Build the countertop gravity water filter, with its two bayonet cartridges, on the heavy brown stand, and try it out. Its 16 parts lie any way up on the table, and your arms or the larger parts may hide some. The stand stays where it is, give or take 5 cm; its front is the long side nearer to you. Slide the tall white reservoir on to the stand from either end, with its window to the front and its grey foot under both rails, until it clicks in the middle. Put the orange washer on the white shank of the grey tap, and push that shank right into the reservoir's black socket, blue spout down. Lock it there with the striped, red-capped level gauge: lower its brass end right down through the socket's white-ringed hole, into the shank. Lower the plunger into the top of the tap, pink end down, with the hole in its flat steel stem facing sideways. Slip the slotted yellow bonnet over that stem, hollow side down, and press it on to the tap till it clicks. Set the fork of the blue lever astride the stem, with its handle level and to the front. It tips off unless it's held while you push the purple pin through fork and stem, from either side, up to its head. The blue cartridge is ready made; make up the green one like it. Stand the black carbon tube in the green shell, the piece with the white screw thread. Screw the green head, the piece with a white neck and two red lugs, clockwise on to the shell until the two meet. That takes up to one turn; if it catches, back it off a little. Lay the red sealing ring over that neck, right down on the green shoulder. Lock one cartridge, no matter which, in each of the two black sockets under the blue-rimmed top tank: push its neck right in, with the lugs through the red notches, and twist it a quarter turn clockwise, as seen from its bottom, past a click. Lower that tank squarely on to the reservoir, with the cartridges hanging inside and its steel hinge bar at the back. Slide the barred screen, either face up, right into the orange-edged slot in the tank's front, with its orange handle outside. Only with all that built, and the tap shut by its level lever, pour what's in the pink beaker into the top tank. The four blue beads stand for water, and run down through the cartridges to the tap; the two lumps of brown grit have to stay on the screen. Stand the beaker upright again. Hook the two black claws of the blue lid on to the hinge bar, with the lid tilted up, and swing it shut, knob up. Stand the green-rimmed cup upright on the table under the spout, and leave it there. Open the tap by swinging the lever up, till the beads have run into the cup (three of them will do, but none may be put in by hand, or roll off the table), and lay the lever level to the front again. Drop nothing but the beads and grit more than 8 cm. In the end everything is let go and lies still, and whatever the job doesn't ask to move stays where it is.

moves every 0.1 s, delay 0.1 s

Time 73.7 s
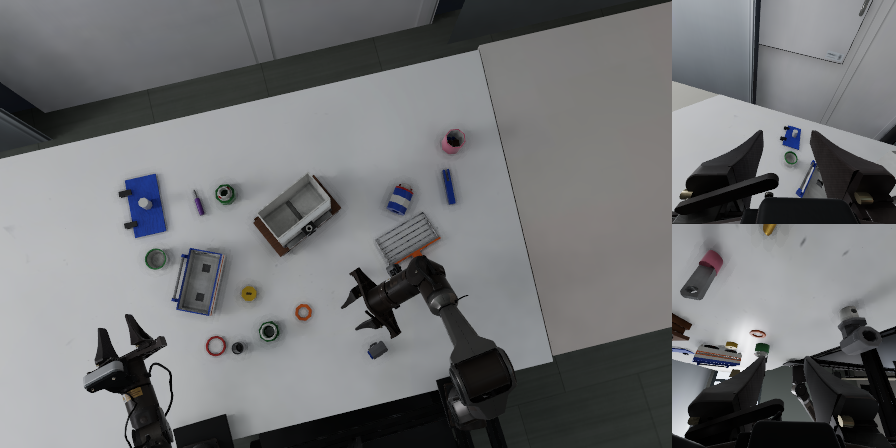C581 R509850254440571464554503416051 L393806252459517590588481544061

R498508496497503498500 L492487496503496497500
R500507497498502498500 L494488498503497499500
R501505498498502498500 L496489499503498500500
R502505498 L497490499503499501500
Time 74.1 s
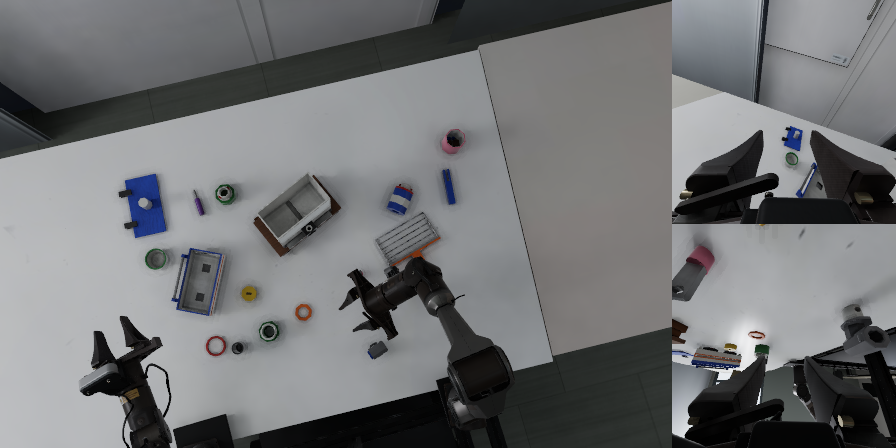C581 R507851254440571464553502415051 L391805251457518588585477547061

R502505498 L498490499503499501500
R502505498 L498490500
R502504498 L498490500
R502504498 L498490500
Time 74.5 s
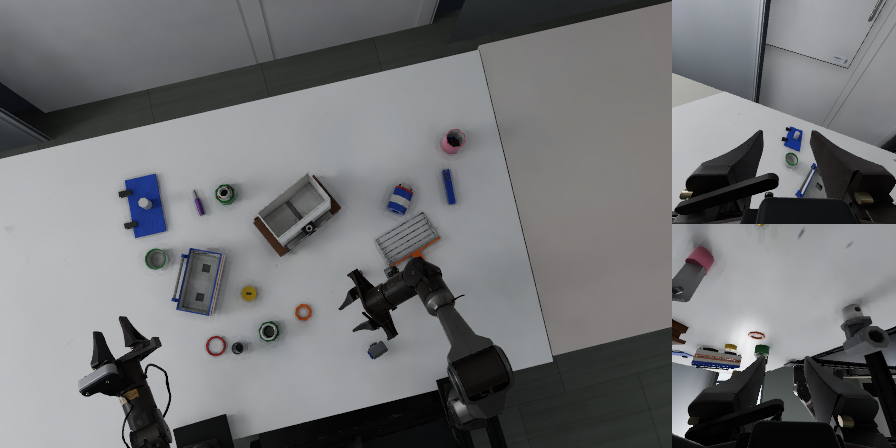C581 R508851254440571464553501415051 L391805251456518588585477547061

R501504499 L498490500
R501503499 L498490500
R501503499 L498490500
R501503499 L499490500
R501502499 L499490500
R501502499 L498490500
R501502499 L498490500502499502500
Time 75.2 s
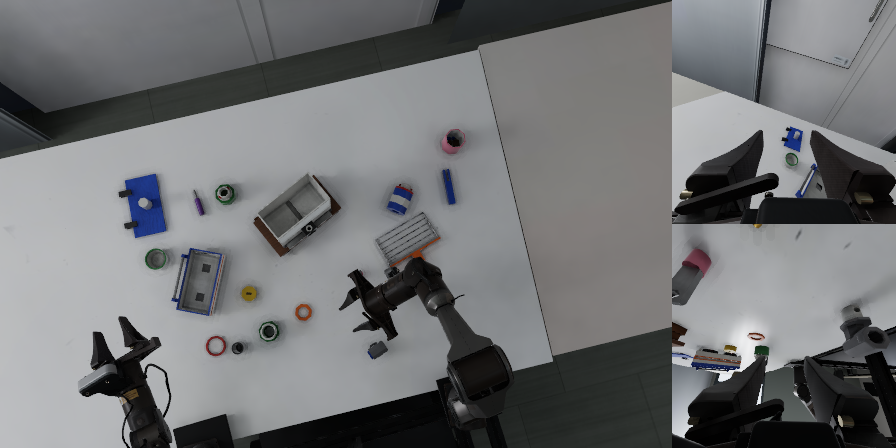C581 R508852253440572464552501415051 L390805251456518588585476547061

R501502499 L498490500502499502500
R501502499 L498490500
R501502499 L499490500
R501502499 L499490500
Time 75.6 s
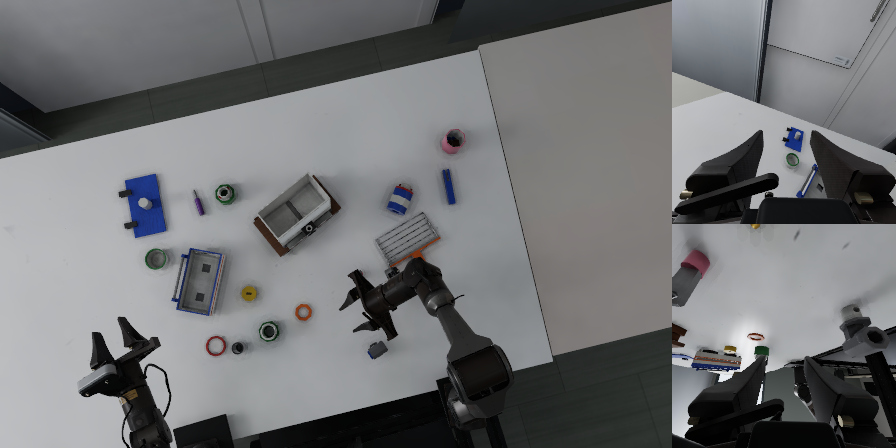C581 R508852253440572464552500414051 L390805251455518588584477548061

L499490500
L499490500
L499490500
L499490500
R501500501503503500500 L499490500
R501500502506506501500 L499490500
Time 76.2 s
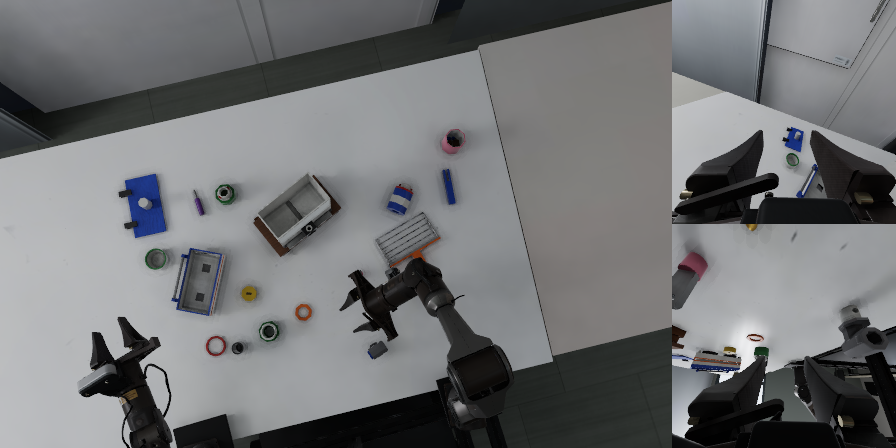C581 R508852253440572464551500414051 L390805251455518588584477548061

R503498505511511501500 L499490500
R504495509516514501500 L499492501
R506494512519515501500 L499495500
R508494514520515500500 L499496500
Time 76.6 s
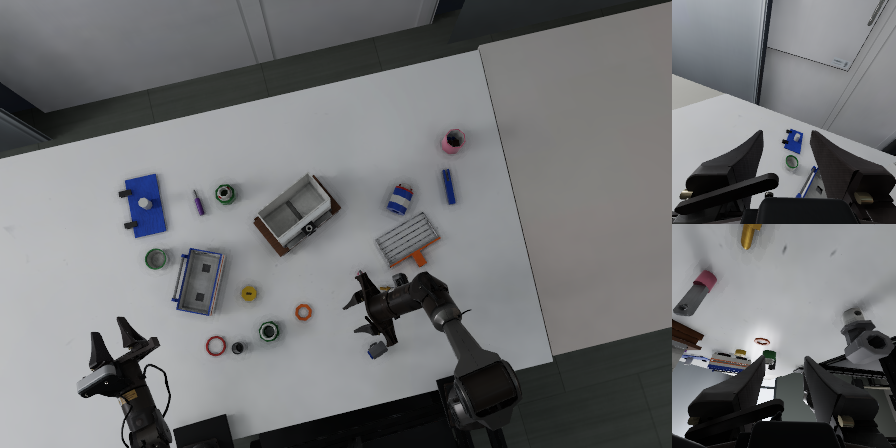C581 R509853254437575480539509409051 L390803251455517588585476548061

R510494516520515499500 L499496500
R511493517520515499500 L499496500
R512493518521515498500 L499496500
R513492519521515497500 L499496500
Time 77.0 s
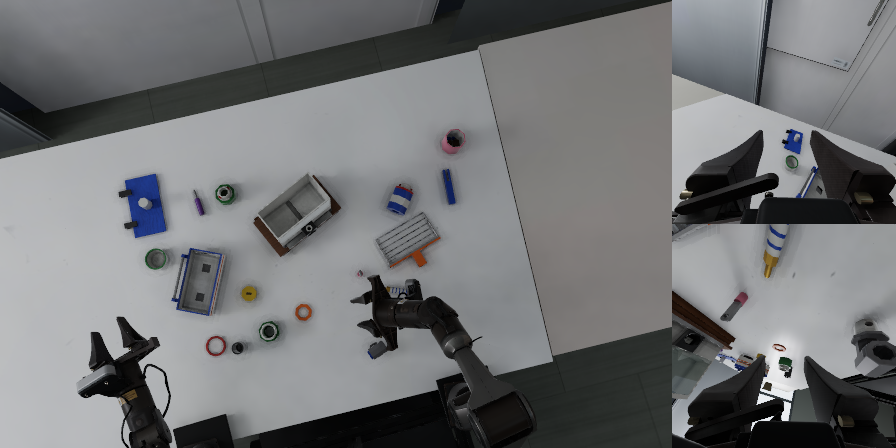C581 R513852258437578507523527407051 L390803251455517588585476548061

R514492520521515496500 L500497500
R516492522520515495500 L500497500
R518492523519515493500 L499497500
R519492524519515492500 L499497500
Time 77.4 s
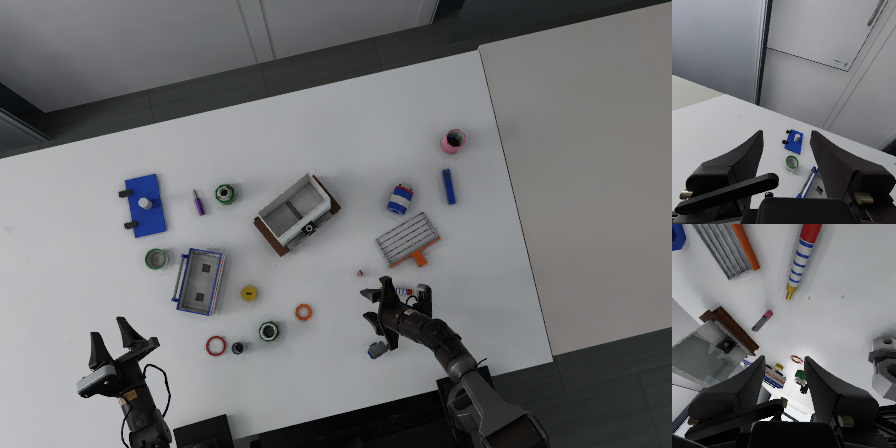C581 R517851263445576533509545411051 L390803251455516588585477548061

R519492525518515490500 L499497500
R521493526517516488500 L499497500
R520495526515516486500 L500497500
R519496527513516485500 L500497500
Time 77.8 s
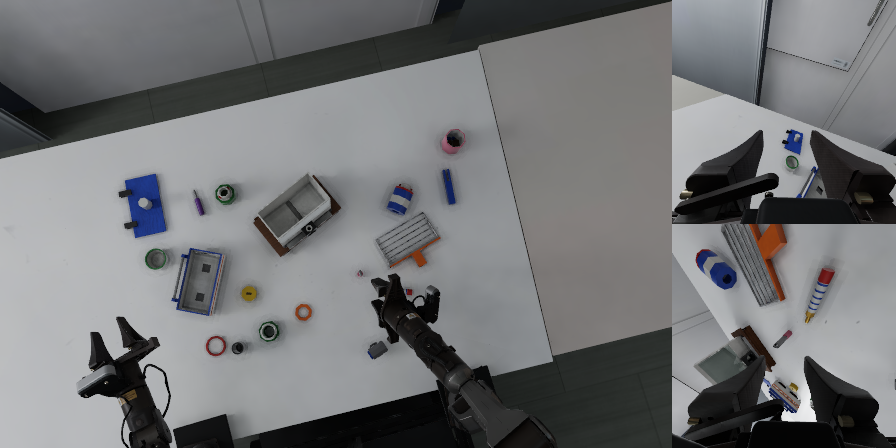C581 R523850270462575554501559419051 L390803251455516588585477548061

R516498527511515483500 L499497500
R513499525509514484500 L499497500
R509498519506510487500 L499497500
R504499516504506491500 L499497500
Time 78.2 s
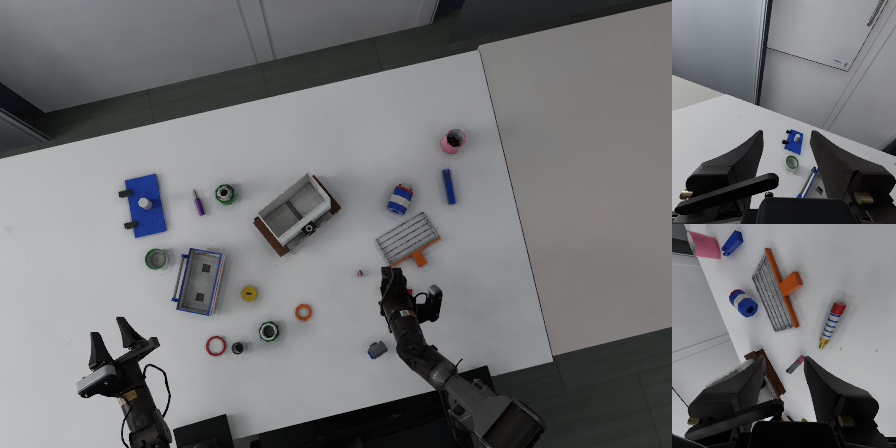C581 R528851277485574566499567426051 L390803251455516588585477548061

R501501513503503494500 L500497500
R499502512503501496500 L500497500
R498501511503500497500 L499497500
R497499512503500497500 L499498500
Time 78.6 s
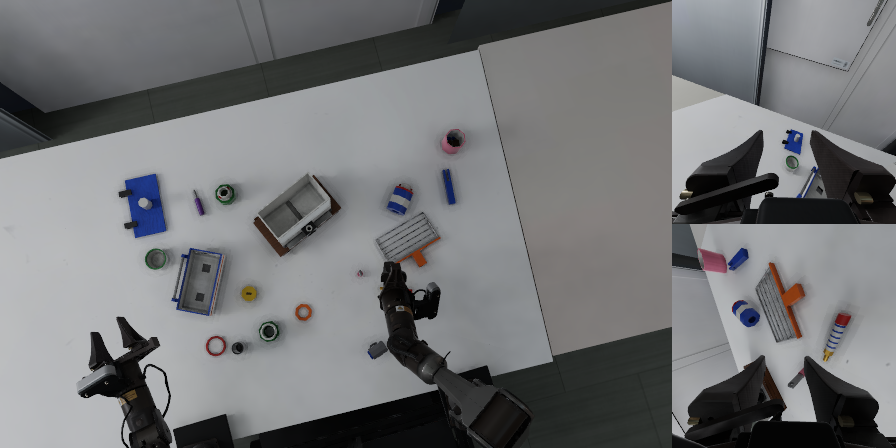C581 R530854279494574567500567426051 L390803251455516588585477548061

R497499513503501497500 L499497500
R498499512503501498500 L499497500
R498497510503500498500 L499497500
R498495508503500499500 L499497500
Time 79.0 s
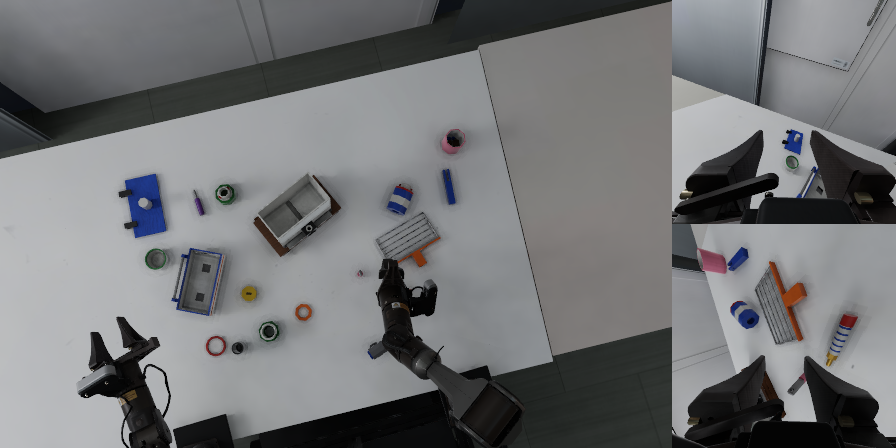C581 R529856281496574567501567426051 L390803251455516588585477548061

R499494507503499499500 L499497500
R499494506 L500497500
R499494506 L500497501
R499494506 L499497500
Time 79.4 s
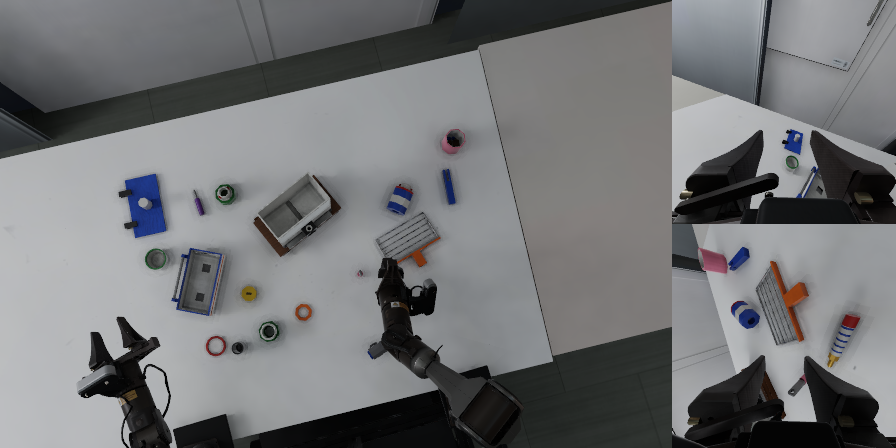C581 R529856281496574568501568426051 L390803251455516588585477548061

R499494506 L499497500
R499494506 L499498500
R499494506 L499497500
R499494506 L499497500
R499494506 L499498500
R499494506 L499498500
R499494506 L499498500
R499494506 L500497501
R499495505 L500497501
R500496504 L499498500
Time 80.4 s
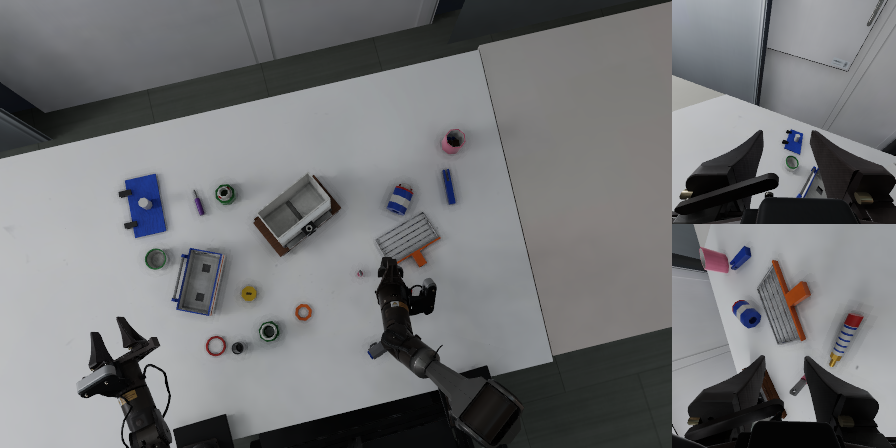C581 R529855282496573568501568427051 L390803251455516588585477548061

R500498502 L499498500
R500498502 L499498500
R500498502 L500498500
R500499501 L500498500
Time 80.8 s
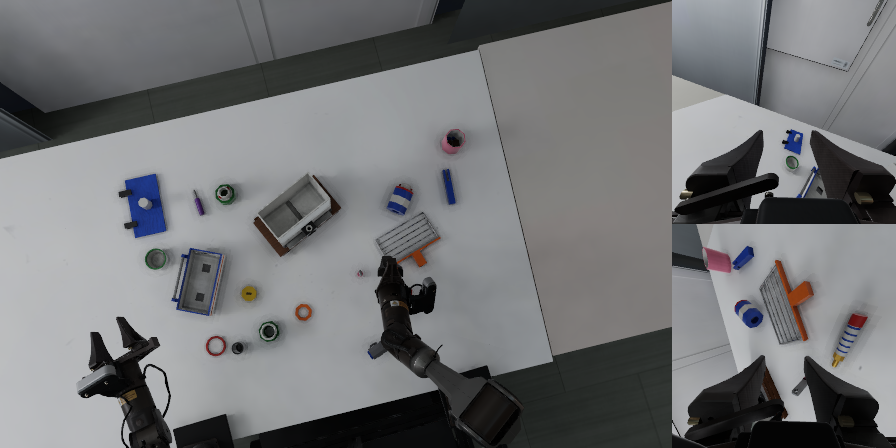C581 R529855283496572569502569428051 L390803251455516588585477548061

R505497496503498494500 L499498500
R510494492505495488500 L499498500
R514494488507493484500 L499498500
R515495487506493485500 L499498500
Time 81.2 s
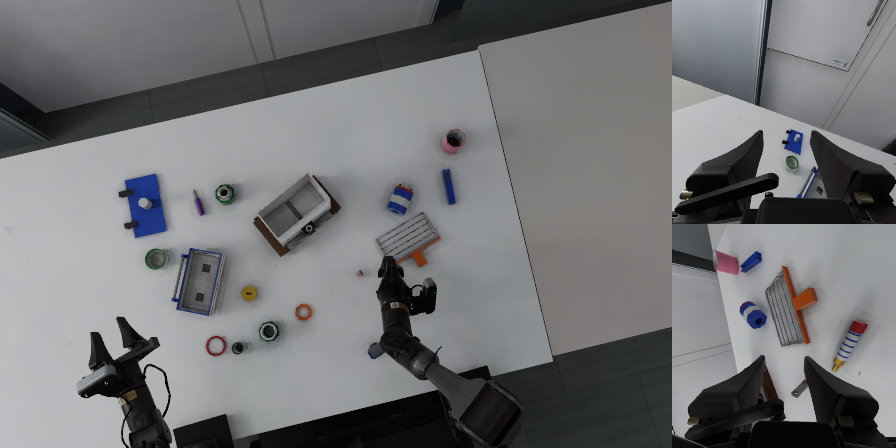C581 R530853282499570571509571430051 L390803251455516588585477548061

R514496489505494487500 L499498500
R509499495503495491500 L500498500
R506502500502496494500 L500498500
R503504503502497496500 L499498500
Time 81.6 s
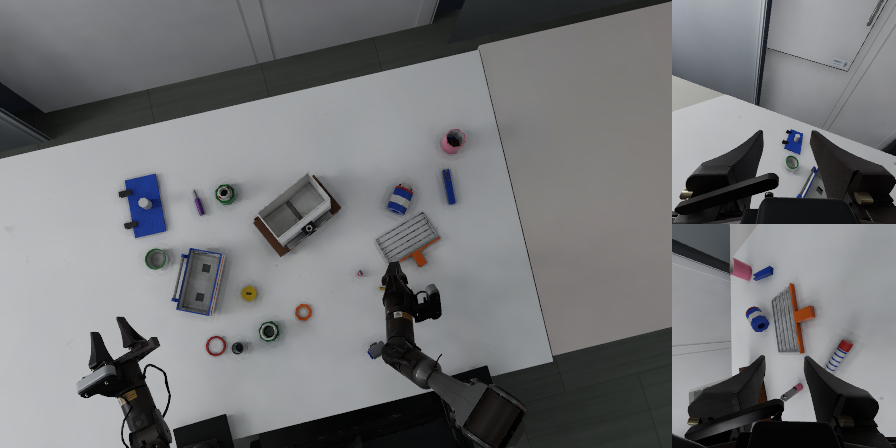C581 R534853279504566575522573435051 L390803251455516588585477548061

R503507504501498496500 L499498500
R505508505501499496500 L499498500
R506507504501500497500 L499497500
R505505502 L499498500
